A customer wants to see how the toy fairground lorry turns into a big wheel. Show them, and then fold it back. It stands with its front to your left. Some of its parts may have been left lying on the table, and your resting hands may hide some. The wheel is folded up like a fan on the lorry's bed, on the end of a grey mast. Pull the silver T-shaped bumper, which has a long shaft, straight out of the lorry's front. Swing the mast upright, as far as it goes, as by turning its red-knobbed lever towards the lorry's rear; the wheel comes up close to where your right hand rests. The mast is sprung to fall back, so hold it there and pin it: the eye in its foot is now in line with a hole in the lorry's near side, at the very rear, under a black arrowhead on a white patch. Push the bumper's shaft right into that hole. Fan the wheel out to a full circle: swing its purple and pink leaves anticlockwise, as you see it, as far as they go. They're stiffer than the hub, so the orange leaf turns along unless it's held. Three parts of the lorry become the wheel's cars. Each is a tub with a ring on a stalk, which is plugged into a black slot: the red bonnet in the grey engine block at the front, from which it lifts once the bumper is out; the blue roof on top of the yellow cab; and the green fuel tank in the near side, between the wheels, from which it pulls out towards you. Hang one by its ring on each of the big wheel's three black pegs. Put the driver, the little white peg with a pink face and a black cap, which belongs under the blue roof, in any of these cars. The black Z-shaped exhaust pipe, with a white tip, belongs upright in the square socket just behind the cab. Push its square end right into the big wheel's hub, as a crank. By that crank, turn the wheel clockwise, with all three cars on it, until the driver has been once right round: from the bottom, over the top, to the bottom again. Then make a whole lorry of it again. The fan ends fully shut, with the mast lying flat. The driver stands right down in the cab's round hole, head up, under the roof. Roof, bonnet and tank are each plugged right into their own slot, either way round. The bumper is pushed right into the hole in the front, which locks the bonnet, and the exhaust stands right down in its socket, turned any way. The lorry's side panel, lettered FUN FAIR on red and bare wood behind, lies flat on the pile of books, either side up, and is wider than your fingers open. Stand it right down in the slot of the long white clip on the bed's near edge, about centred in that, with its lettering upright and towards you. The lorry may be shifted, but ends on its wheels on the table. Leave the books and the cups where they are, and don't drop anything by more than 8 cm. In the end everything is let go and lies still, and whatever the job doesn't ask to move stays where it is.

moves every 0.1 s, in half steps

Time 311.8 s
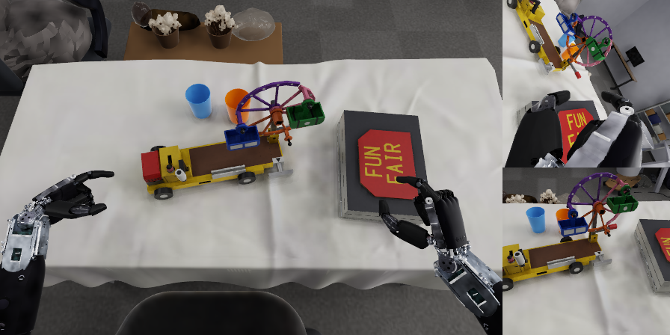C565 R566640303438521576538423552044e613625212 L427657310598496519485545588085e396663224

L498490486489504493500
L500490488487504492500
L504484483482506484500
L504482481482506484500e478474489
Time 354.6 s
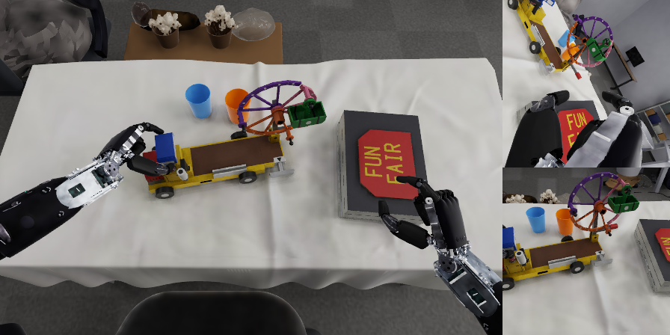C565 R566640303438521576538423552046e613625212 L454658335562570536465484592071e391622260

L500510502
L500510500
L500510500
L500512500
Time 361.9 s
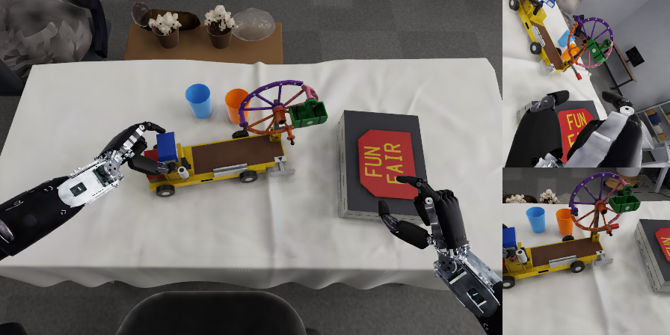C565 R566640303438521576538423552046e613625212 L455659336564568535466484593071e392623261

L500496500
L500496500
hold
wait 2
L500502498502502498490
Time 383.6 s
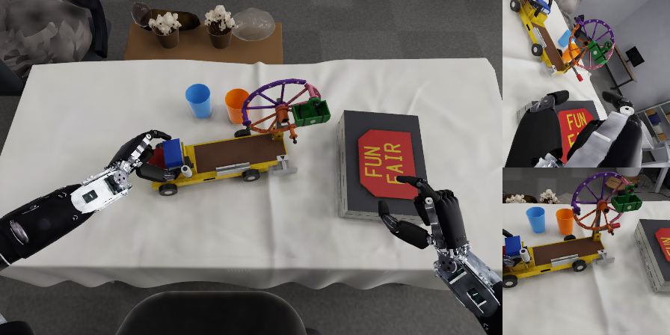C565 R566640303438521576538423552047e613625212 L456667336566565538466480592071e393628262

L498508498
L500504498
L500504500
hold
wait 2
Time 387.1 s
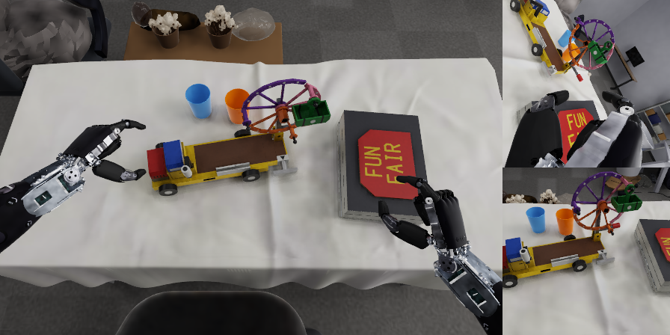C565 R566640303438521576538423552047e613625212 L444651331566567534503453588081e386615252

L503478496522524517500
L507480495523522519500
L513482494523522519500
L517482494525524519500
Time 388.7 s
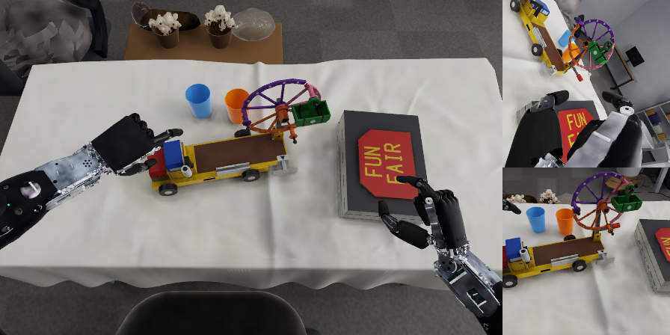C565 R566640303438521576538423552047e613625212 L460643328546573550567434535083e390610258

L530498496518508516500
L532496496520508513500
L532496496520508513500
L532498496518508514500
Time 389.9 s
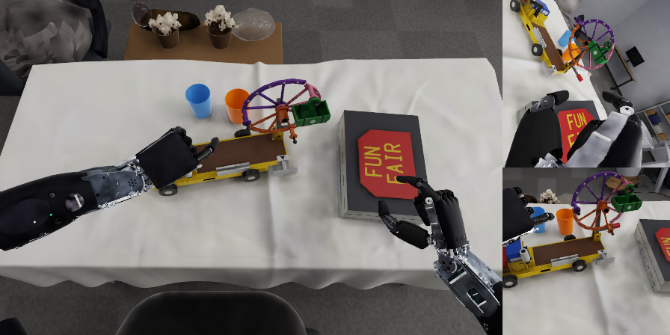C565 R566640303438521576538423552047e613625212 L475642327534561572585447505083e397608266

L534500495519504509500
L527500494515504508500
L526500497513502508500
L530500498517502510500
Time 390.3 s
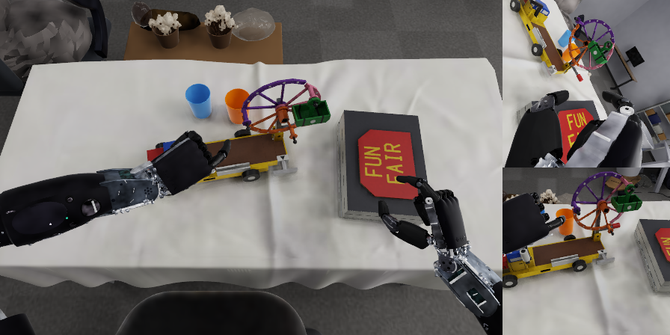C565 R566640303438521576538423552047e613625212 L480642327531554578588453497083e400607269

L534500495517502510500
L528500496515502508500
L528500496515502508500
L530502498517500508500
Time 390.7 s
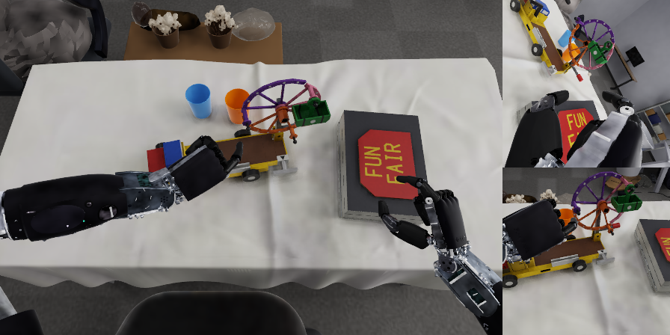C565 R566640303438521576538423552047e613625212 L486642326527546585591460492083e405606273

L534502497519502508500
L530502498517502508500
L528500500515500508500
L530500500517498506500
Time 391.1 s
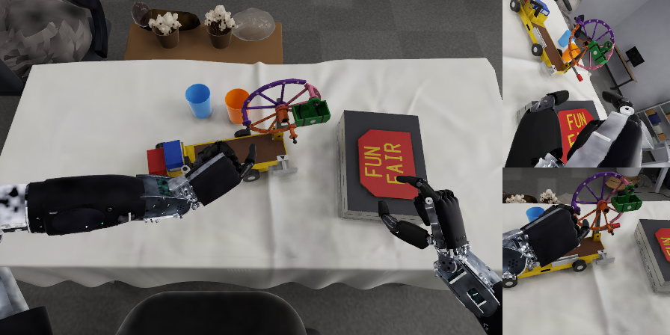C565 R566640303438521576538423552047e613625212 L492642326525536590594467488083e411606277

L532500498519498506500
L532502498517500508500
L532502500517500506500e530510516
L530502500517498506500e530514516
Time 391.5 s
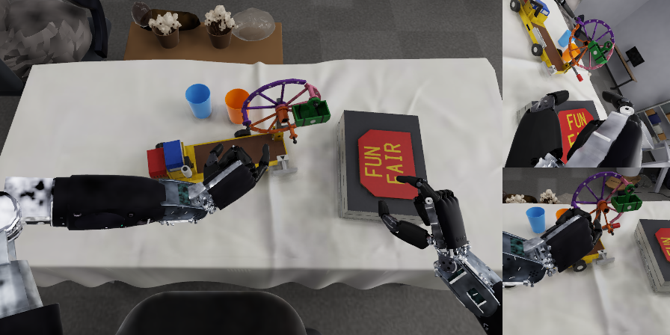C565 R566640303438521576538423552047e613625212 L498642327522524595595474485083e418606280

L530506500517498506500
L532504500517498506500
L532502500517498506500
L532502500519498504500
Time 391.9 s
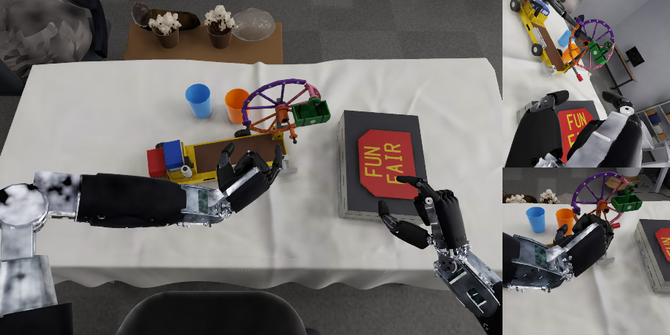C565 R566640303438521576538423552047e613625212 L503642327518512598597480484083e425607283

L531502502519498504500e532518512
L533504502517498506500e530524510
L518506500508498503500
L520504499508498501500
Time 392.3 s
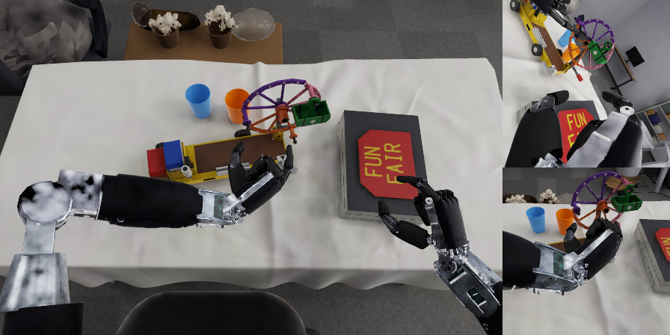C565 R566640303438521576538423552047e613625212 L508643328516502599598484484083e431610285

L525502503514494502500
L533504502517496504500
L533504504517496504500e529530506
L520502501510498503500e511532505
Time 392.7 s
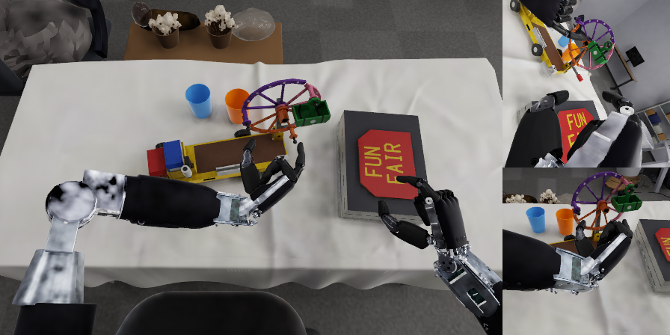C565 R566640303438521576538423552047e613625212 L514643329513490599598489486083e438613287

L516508502508496501500
L523504505514494502500
L531504504517494504500
L531504504517494504500e528540500
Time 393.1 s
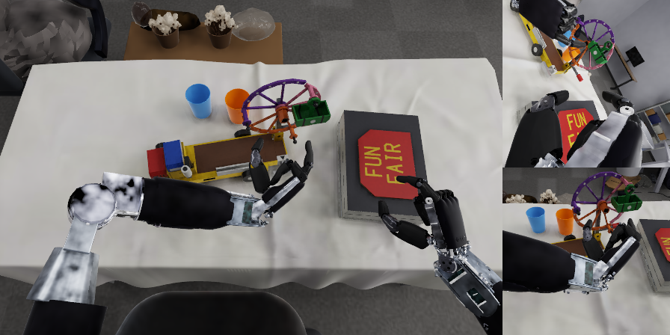C565 R566640303438521576538423552047e613625212 L518643330509479597599492490083e443617287

L520504501508496501500e508544499
L517510504506494499500
L523504507514492502500
L527504506515492504500
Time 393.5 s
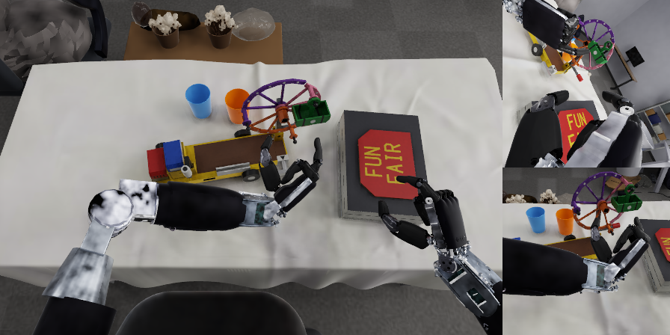C565 R566640303438521576538423552047e613625212 L523643331504470595600494494083e448623287

L525506507512492502500e525542493
L517504504508494501500e513540494
L515506506506494501500
L515504508506492501500
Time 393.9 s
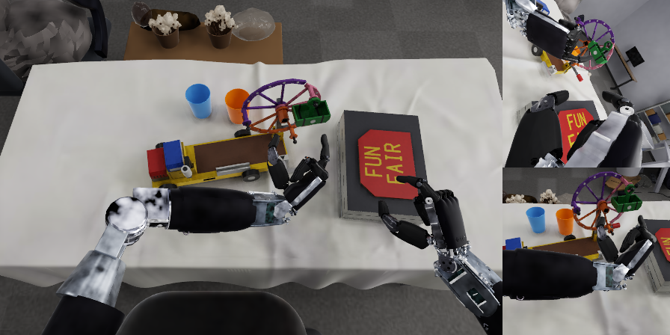C565 R566640303438521576538423552047e613625212 L526643333499463593600496499083e452630286

L517502506508492501500
L515502506508494501500e519534489
L513504506506494501500e517532490
L509506507504492499500
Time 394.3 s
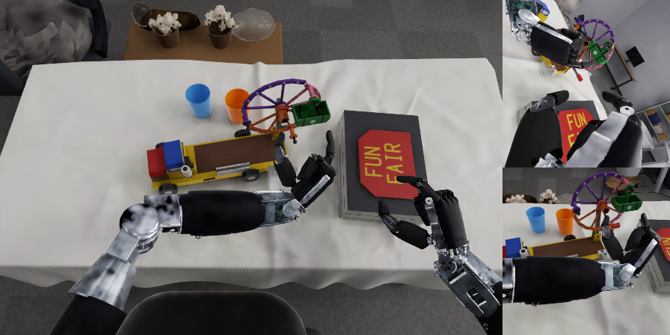C565 R566640303438521576538423552047e613625212 L529643335495457590600497504083e456634284

L511504505504494501500
L508502501
L506500503502496500500
L505500505502494500500
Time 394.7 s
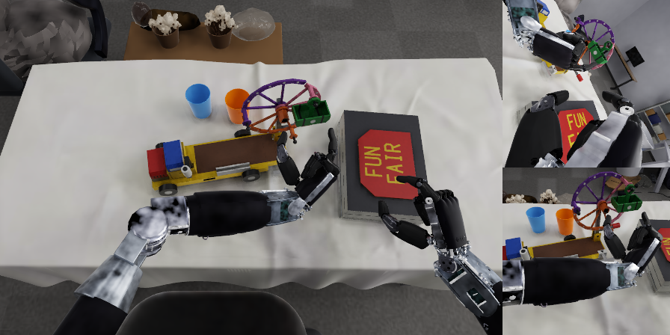C565 R566640303438521576538423552047e613625212 L530644336492455589600498508083e459635283

L507500505504494501500
L509500505504494501500
L509500505502494502500
L507500505502494502500
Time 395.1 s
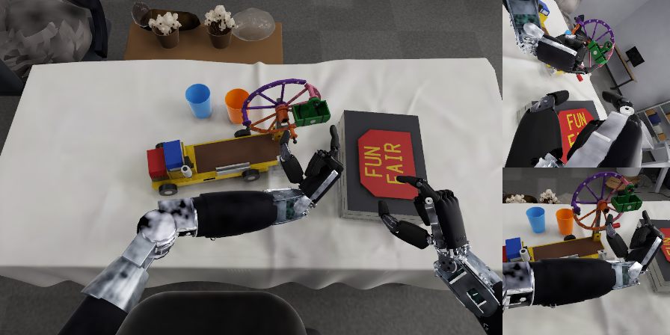C565 R566640303438521576538423552047e613625212 L531644337488453587599499513083e463636282

L507498507504494501500
L507500507504494499500
L507500505504494499500
L507500505502494502500
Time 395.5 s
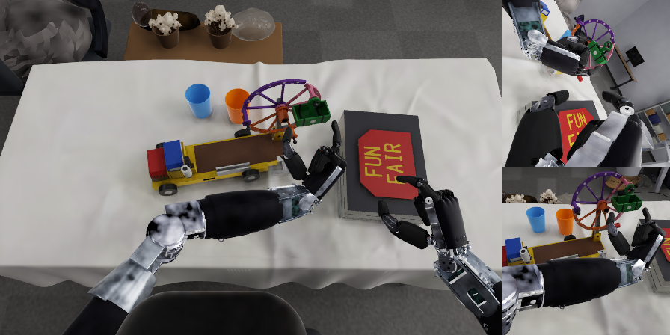C565 R566640303438521576538423552047e613625212 L532643339484450585598499517083e466637281

L506502503
L504502499
hold
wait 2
L501494510
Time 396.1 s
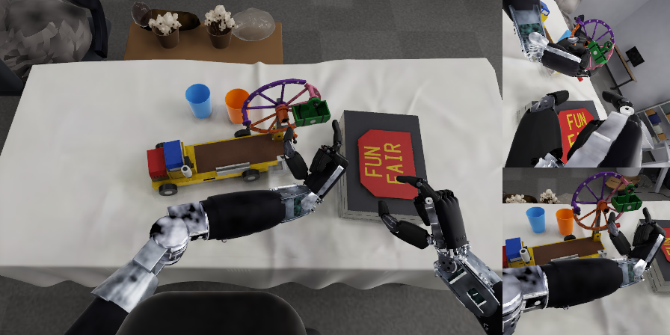C565 R566640303438521576538423552047e613625212 L532643339484450585598500518083e467637280

L501488520
L498488516
L498488516
L497486523
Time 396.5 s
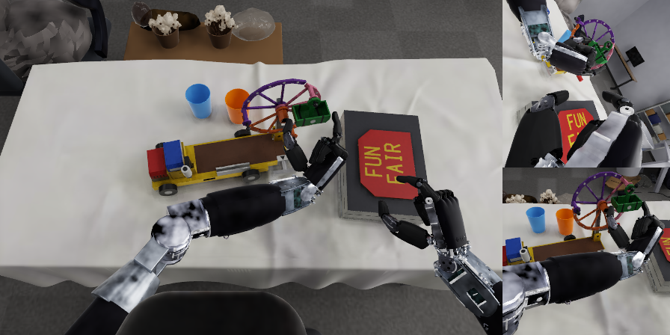C565 R566640303438521576538423552047e613625212 L532641343484450585598500518083e468636280

L498488516
L501494506500500498460
L500498500500500498460
L500500500500500500460
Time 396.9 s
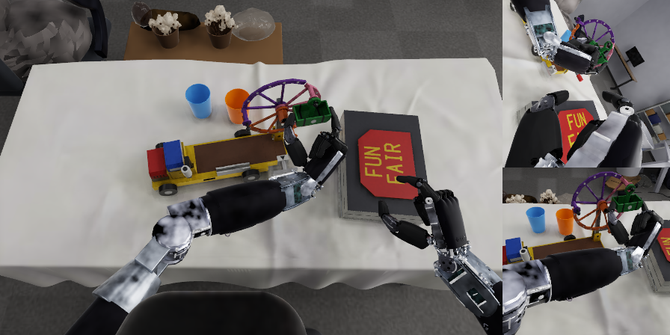C565 R566640303438521576538423552047e613625212 L532640345484450585598499519069e469635280

L500500500500500500460
L500500500500500500460
L501498496
L503496492
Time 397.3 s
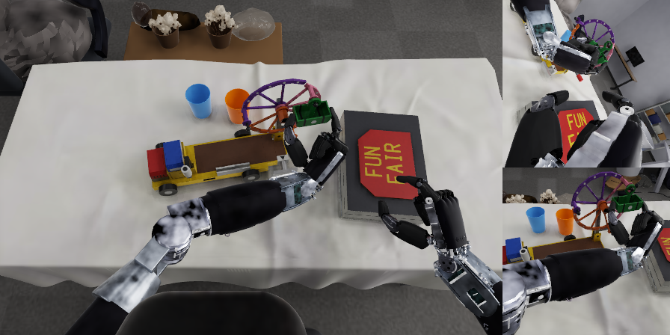C565 R566640303438521576538423552047e613625212 L532640344484450585598499519069e469635280

L503496490
L501496492
L501496492
L501496496
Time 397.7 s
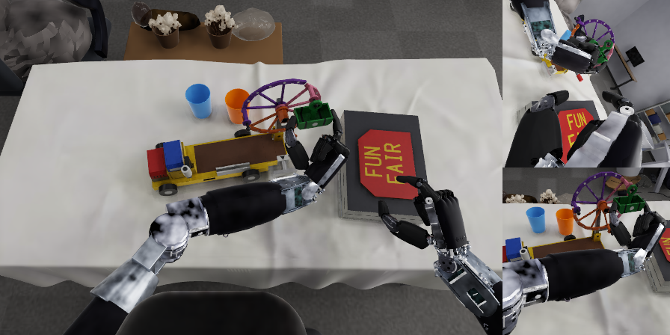C565 R566640303438521576538423552047e613625212 L532639343483450585598499519069e468635281

L501498494
L501498492
L501500492
L501500492
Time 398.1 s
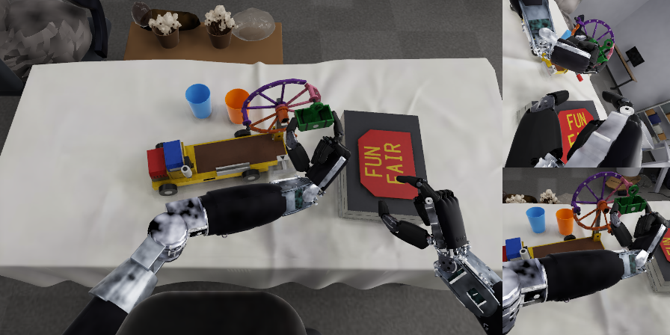C565 R566640303438521576538423552047e613625212 L533639341483450585598499519069e467634281

L503500490
L503500490
L501500492
L499500494
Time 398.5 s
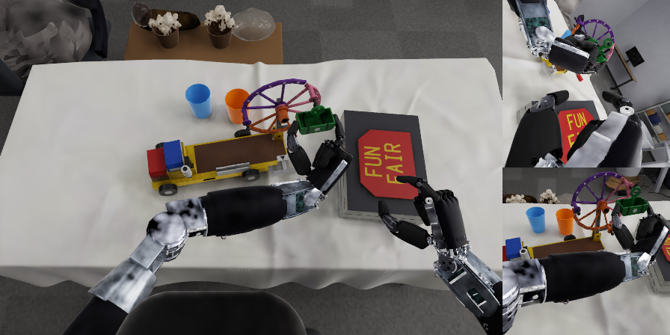C565 R566640303438521576538423552047e613625212 L533639339483450585598499518069e467634281

hold
hold
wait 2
L493510495492500499490
L486518488484498498490
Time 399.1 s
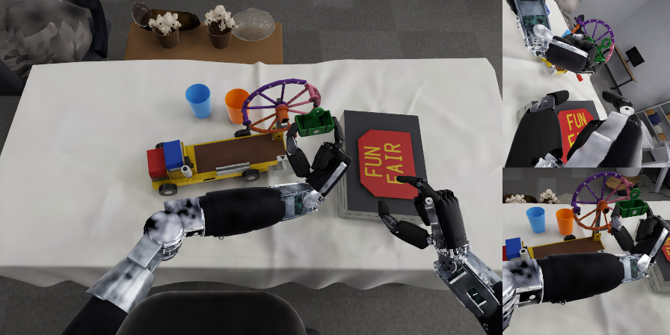C565 R566640303438521576538423552047e613625212 L532640338483453587598500519069e465635281

L482520486481496496490
L484520488481498496490
L482520488481498496490
L482518488483498496490
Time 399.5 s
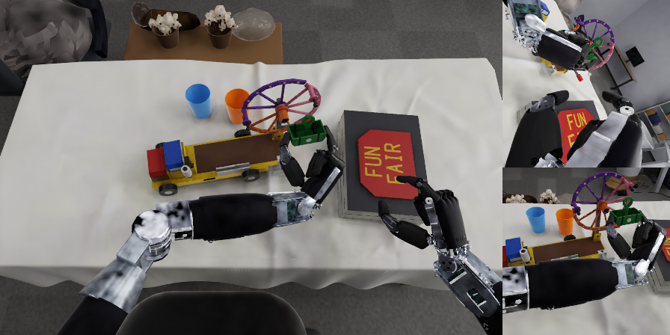C565 R566640303438521576538423552047e613625212 L529644335481465592598500521069e460638282

L480520487483500496490
L480518487485500496490
L480518487485498496490
L489512491490498497490
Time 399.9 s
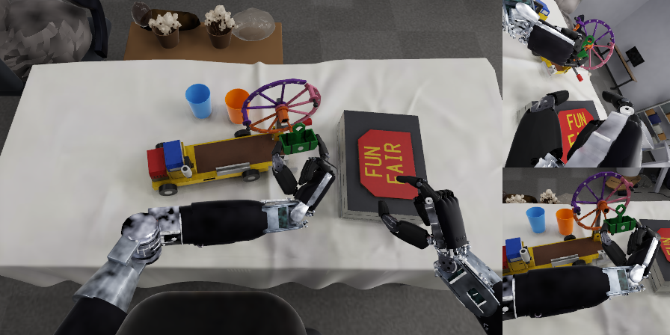C565 R566640303438521576538423552047e613625212 L525647333480475595598500521069e455642282

L489512493490500497490
L485514490488500498490
L480516487487500496490
L480518487485500496490
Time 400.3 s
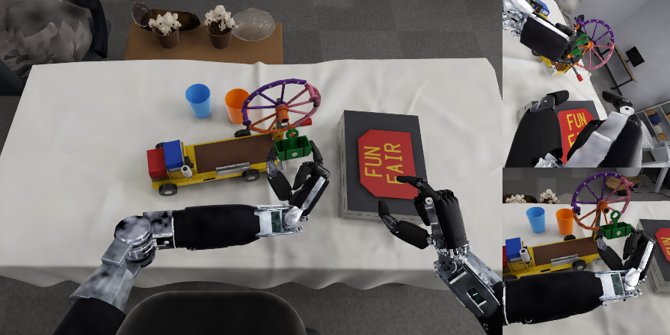C565 R566640303438521576538423552047e613625212 L522650330479484597598500521069e451645281

L480518487485500496490
L485514490490500497490e482528486
L483514490490500497490e482530486
L480518487485500496490
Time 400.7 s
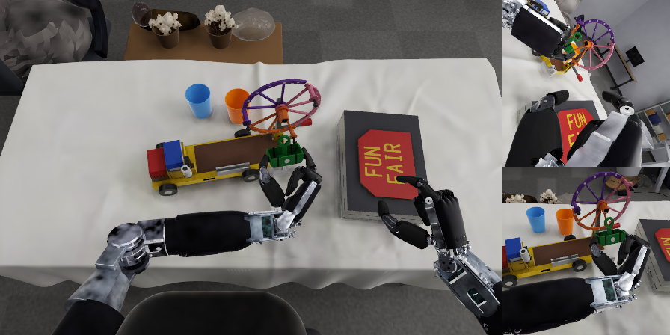C565 R566640303438521576538423552047e613625212 L518653328479492598598500521069e447650279

L480518487485500496490
L480516487487500496490
L480516487487500496490e481530480
L482514488488500498490e485534478
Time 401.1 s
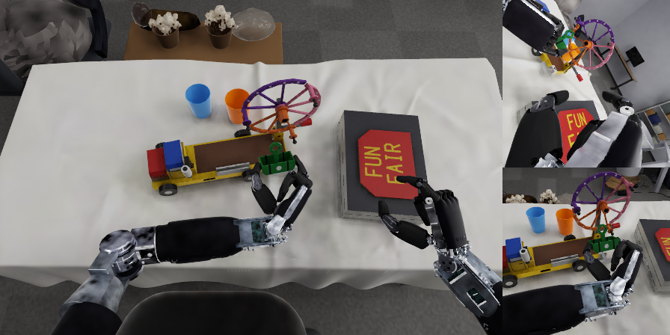C565 R566640303438521576538423552047e613625212 L515656325479502598598500521069e443654276

L482518488485500496490
L480516489487500496490
L478518487487500496490
L478518487485500496490
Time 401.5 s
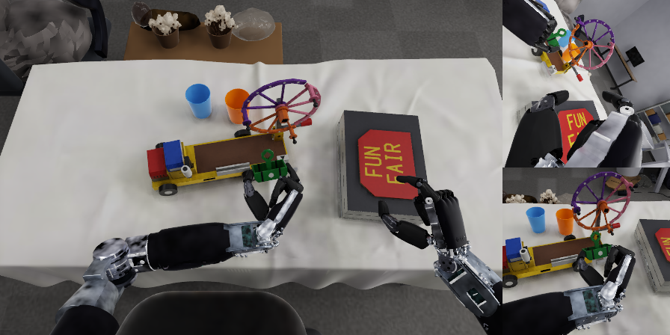C565 R566640303438521576538423552047e613625212 L511660322480512597598499520069e439658273

L478516487486500498490e484532474
L482514488488500498490e488534471
L482518488487500496490
L482516488487502496490
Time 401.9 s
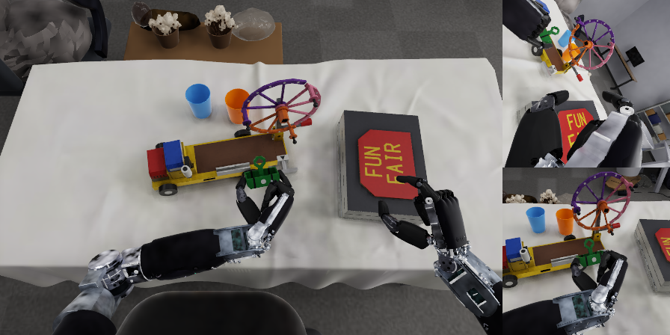C565 R566640303438521576538423552047e613625212 L507663320480521596598499520069e436663269

L478516489485502496490
L478516489485500496490e488526469
L478516489487500496490e489530465
L484516486487500496490
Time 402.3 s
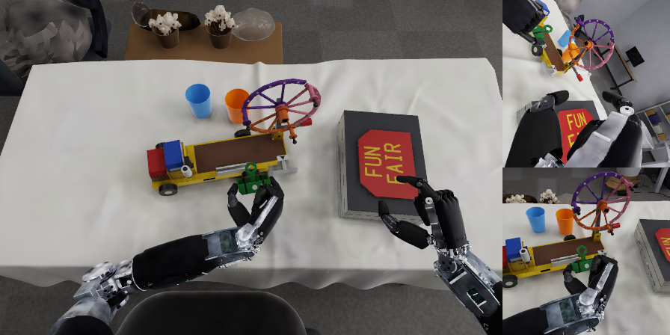C565 R566640303438521576538423552047e613625212 L503666317482531593598499520069e433667264

L482514488488500498490
L479516491487500496490
L477518491485502496490e490522469
L478516489485502496490e493524465
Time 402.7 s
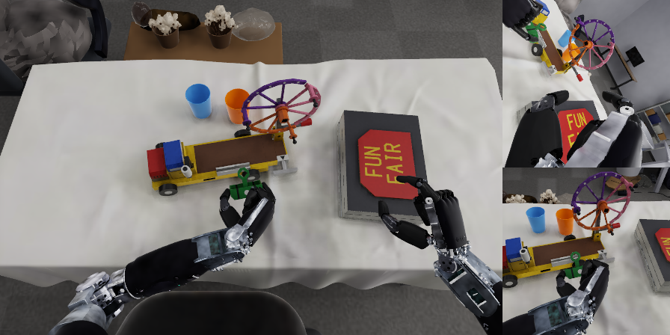C565 R566640303438521576538423552047e613625212 L498669315483540590598499519069e430670259

L480518487485500494490
L485512492490500497490
L483512494490500497490
L481514492485502496490e498518470
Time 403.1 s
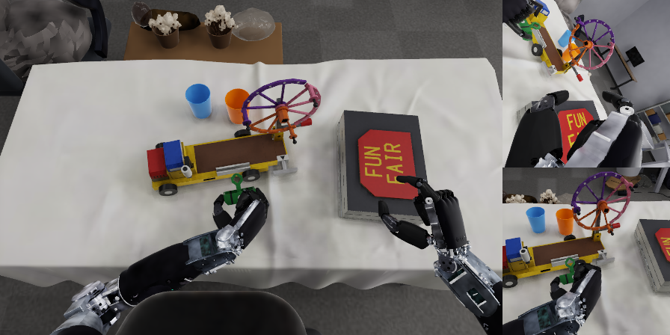C565 R566640303438521576538423552047e613625212 L495672313485548586598498518069e428672255

L477516491483502496490e499522464
L478518489483500494490
L481516491485500496490
L479516493486500498490
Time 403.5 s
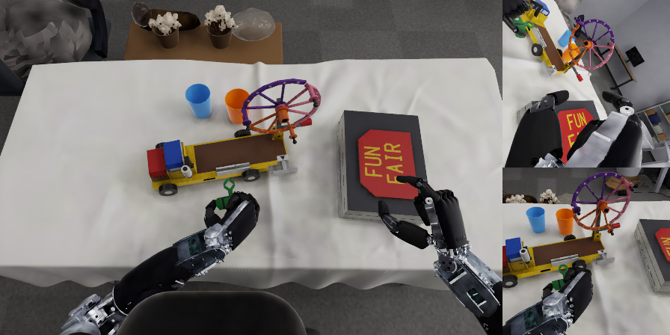C565 R566640303438521576538423552047e613625212 L490675311487558580598498518069e427675250

L477516495483500496490
L477516495483502496490e499510476
L479514497485502496490e501510478
L485512496485500496490
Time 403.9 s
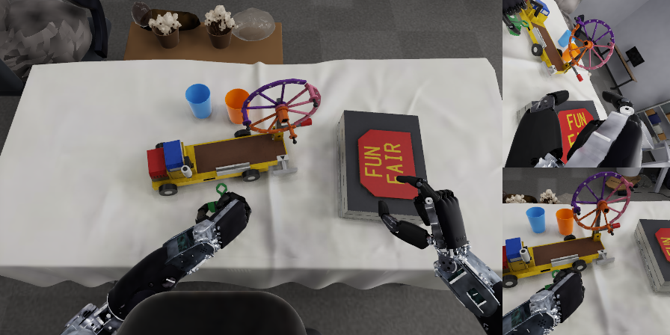C565 R566640303438521576538423552047e613625212 L486679310489567573598498517069e426676246

L486510498486500498490
L486510502488500498490
L486510504488500498490
L486510504488500498490
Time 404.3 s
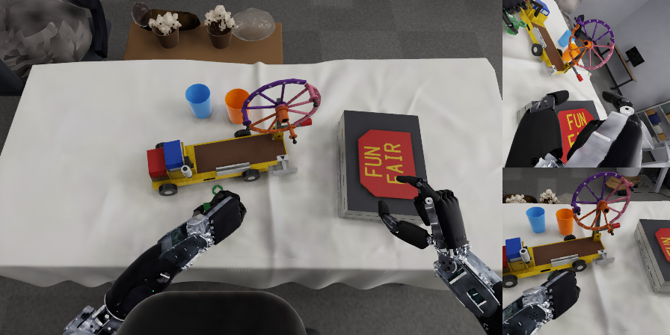C565 R566640303438521576538423552047e613625212 L483680310490574566599498517069e425676245

L488508504490498497490
L488508502492498497490e483490510
L490506501492500499490e480488513
L491502507494500501490
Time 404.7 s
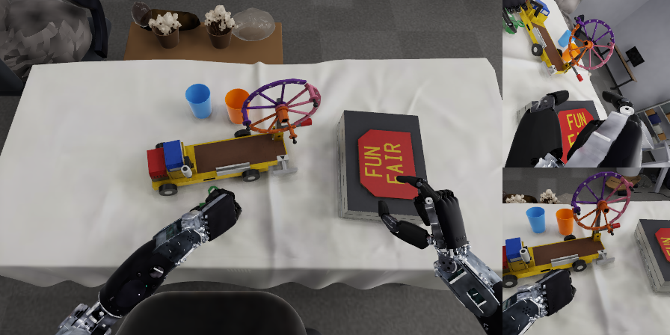C565 R566640303438521576538423552047e613625212 L481682311491579561598497518069e423675246

L497502508494500499490
L495504509492500499490
L497502508492500499490e490488517
L497502508494498499490e487484520
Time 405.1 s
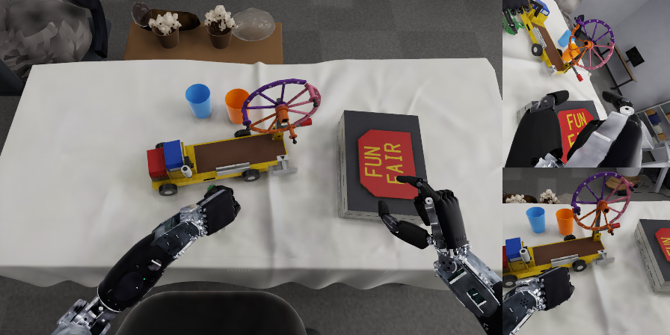C565 R566640303438521576538423552047e613625212 L480683312492582556598498518069e423674248

L493500511494500501490
L495502509494500499490
L495502509494498499490
L495502509492500499490e488484518
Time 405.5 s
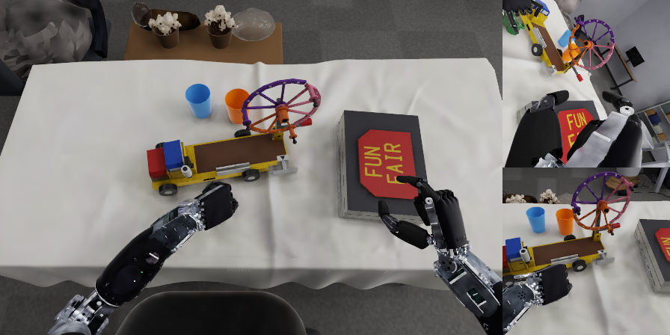C565 R566640303438521576538423552047e613625212 L479684314492585552598498518069e422672251

L497502510492500499490e483480522
L495500509
hold
hold
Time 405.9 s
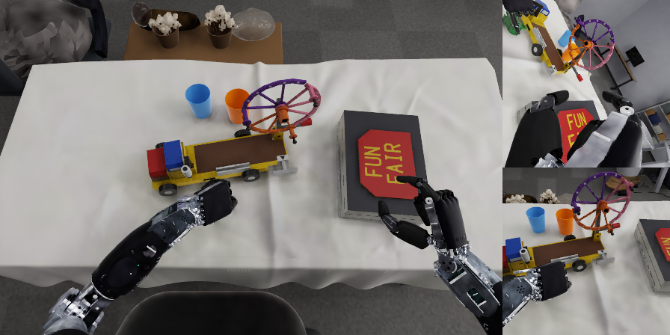C565 R566640303438521576538423552047e613625212 L479684315492586550598499518069e420670253

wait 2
L498498502
L494496503502498498490
L494496503
Le493494505
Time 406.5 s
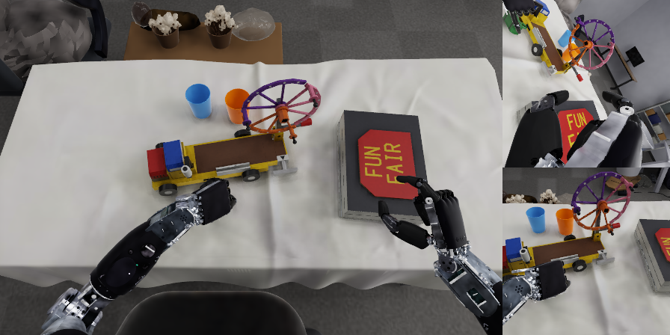C565 R566640303438521576538423552047e613625212 L478683315492586550598498519069e419670253

L501500504e491490509
L499498508
L497498508
L499500508
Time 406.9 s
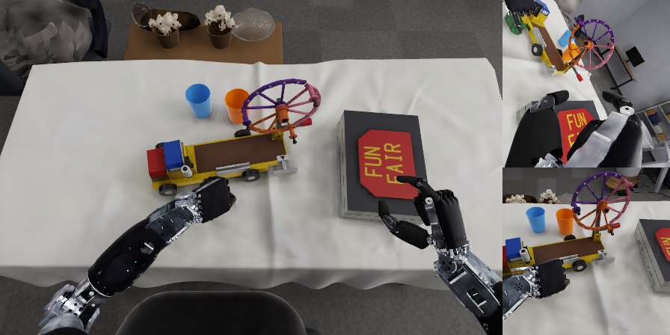C565 R566640303438521576538423552047e613625212 L478683316492586551598498519069e418668255

L499500508
L497502510e492486513
L495502511e490484515
L493502511
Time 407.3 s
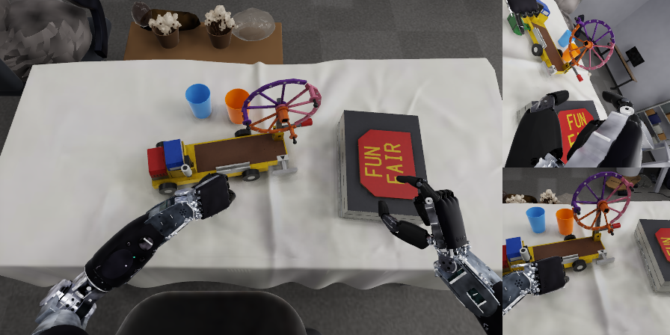C565 R566640303438521576538423552047e613625212 L478683318492586551598497519069e417667257

L499500504
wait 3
L500502498
L501502494
L501500490
